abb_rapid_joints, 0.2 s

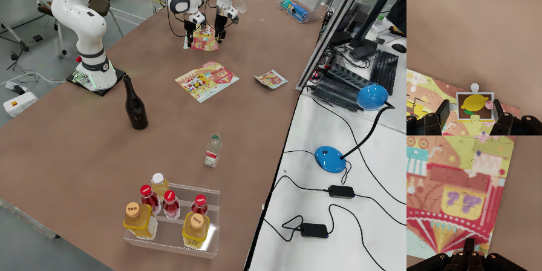R joints 83 33 -17 -116 19 149 18, 238 18 16, -2 0 -100, 58 -81 -1, 0. L joints -34 25 -11 -126 8 148 -93, 388 143 40, -4 1 -100, 70 -71 -4, 64. Camera 851 -1140 873, -20 53 -82, 90 44 6
T_ROB_R: MoveAbsJ [82.8,33.3,-16.8,-116.3,18.9,148.7,17.7], vmax, fine, tool0;
T_ROB_R: g_MoveTo 0.0;
T_ROB_L: MoveAbsJ [-34.0,24.9,-10.7,-125.6,7.7,147.7,-93.4], vmax, fine, tool0;
T_ROB_L: g_MoveTo 63.8;

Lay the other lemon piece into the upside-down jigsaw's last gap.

T_ROB_R: MoveAbsJ [82.9,34.1,-16.6,-117.1,18.9,150.6,17.3], vmax, fine, tool0;
T_ROB_R: g_MoveTo 0.2;
T_ROB_L: MoveAbsJ [-33.0,11.5,-13.4,-144.9,8.3,155.0,-87.4], vmax, fine, tool0;
T_ROB_L: g_MoveTo 54.3;
